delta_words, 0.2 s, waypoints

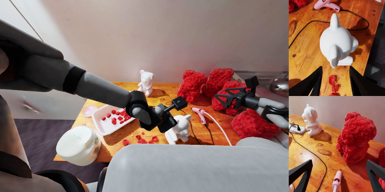R 414 356 364, -45 34 83, 88 0 48, 89. L 123 399 225, 61 76 24, 36 0 -93, 44. Base. Camera 621, 1 72 69, 100 -1 0

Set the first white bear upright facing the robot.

R close 1 L up 1 away 2 tipaway 0 open 1 B500500500
